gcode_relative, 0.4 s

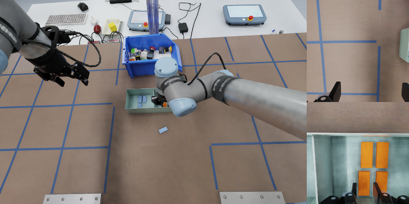R 514 -46 31, -1 0 -100, 0 -100 0, 29. L 509 294 275, 0 0 -100, -2 -100 0, 89. Camera 226 -14 696, 42 4 -91, -2 -100 -5

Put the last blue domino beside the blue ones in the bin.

T1 G91 G1 X-31.5 Y3.9 Z72.0 A-0.1 B-0.2 C-8.0 S40.0
T2 G91 G1 X0.0 Y0.0 Z0.0 A0.0 B0.0 C0.0 S89.1
